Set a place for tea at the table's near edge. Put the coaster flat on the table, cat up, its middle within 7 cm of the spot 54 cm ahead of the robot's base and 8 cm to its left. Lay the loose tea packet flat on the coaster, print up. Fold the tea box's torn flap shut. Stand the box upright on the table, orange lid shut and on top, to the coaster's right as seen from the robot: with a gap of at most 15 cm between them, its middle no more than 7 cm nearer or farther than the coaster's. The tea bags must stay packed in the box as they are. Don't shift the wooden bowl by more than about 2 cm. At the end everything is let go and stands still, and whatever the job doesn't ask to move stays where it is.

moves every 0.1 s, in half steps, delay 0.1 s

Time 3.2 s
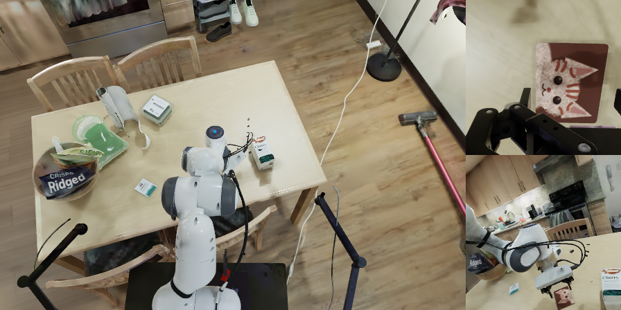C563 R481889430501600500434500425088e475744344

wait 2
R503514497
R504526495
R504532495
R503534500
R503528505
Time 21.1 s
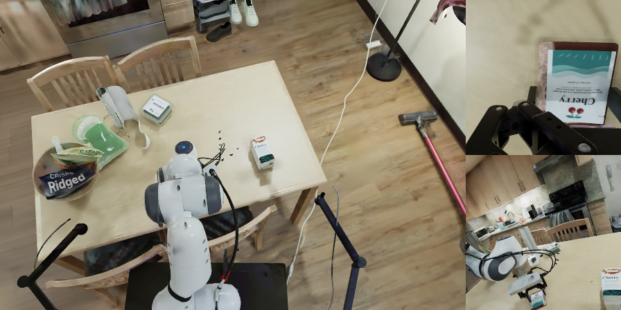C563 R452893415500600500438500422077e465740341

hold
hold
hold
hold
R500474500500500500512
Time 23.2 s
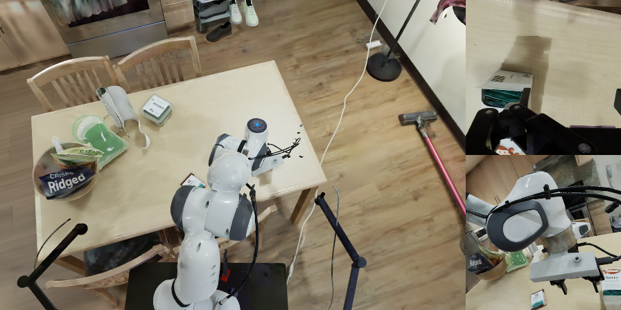C563 R522857419501600501409501459088e486728327

R611542528496520502500
R568576525496512502500
R536592523496506502500
R516572524
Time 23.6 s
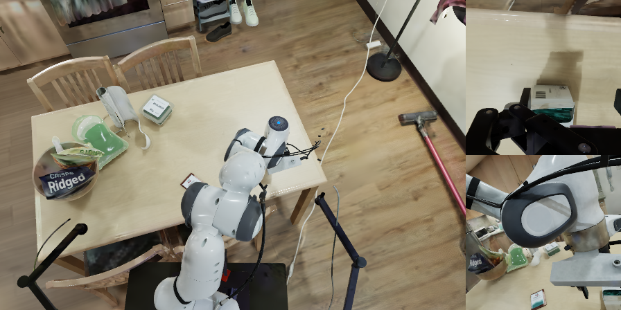C563 R537859420500600500405500469088e491731329

R510544525
R510522525
R511508523
R510506522
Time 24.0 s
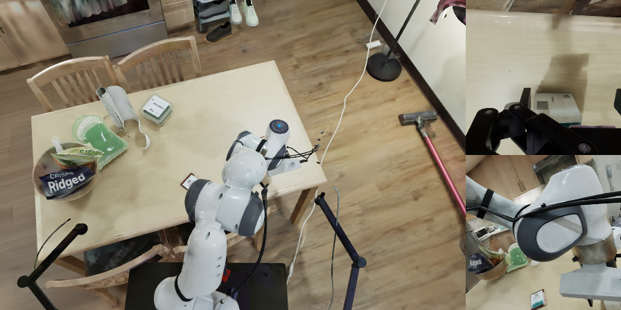C563 R538865421500600499405499469088e493735333

R508508518
R507512514
R505512510
R503510505
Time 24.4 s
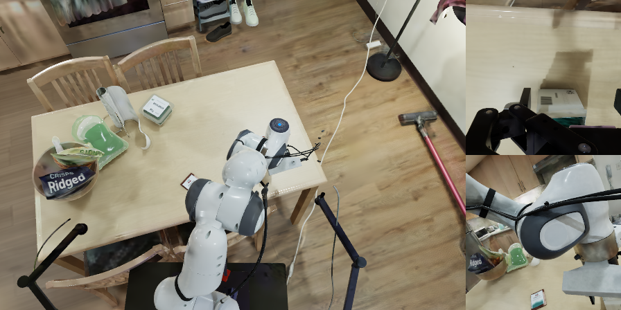C563 R539865422500600500405500469088e493736333

R502504504
hold
R498496499
R498496496
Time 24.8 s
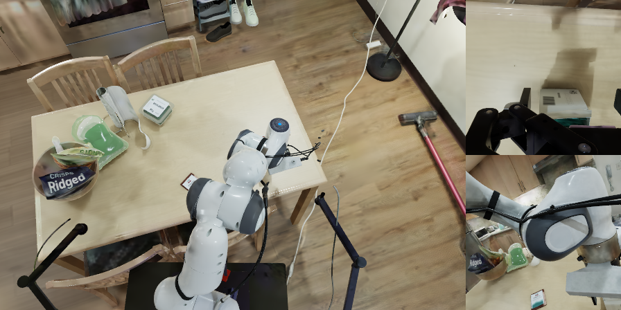C563 R539866423500600500405500469088e493737334

R498496496
R498496496
R498496496
R497496495
R497496495
R497496495
R498496496
R498496496
R498496496
R498498496
R498498496
R498500496
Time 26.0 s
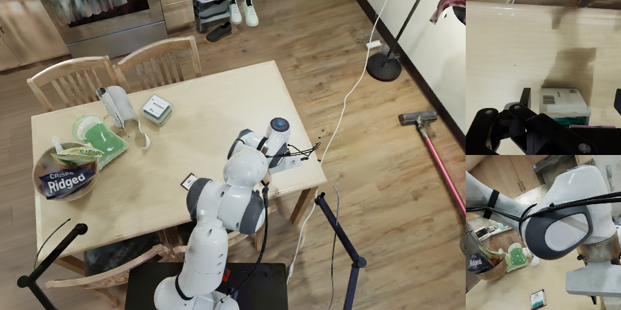C563 R539866423500600500405500469088e493737334

R498502496
hold
hold
hold
hold
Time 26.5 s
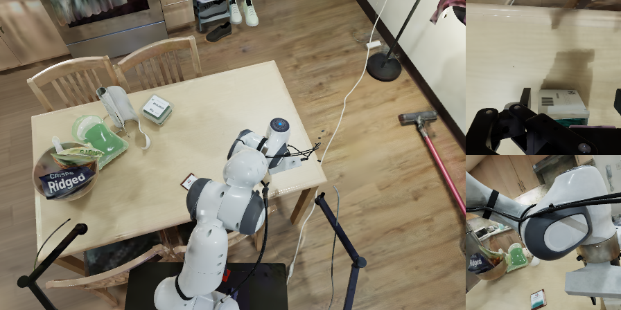C563 R539866423500600499405499469088e493737334

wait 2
R505506504501494498460
R507512504500488497460
R508516507500490497460
R505520510500494497460
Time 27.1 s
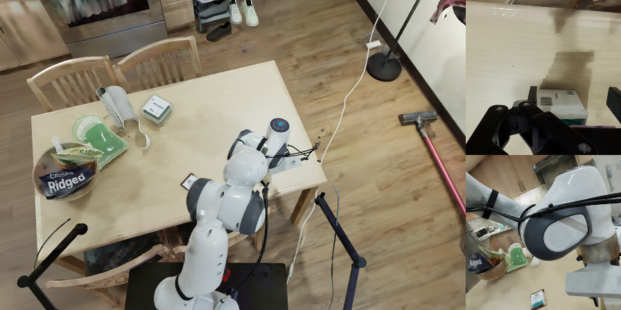C563 R539866422499600499406499466066e493737334

R505520515500496497464
R504522520500498497473
R503518527500498497483
R504516535500498497492
